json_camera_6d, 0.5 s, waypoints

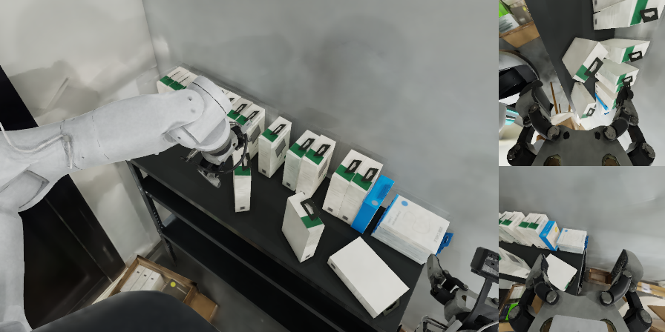R 381 181 575, 43 -49 76, 89 36 -27, 120. L -44 -14 769, 17 29 94, 65 -75 11, 119. Camera 812, 0 -62 -78
{"right": {"position": [0.381, 0.181, 0.575], "rotation": [0.137, -0.796, -0.590, 0.893, 0.357, -0.273], "gripper": 0.120}, "left": {"position": [-0.044, -0.014, 0.769], "rotation": [-0.744, -0.592, 0.310, 0.647, -0.753, 0.115], "gripper": 0.119}}

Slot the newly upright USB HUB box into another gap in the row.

{"right": {"position": [0.381, 0.181, 0.575], "rotation": [0.137, -0.796, -0.590, 0.893, 0.357, -0.273], "gripper": 0.120}, "left": {"position": [-0.034, 0.000, 0.759], "rotation": [-0.488, -0.872, 0.039, 0.873, -0.487, 0.026], "gripper": 0.120}}
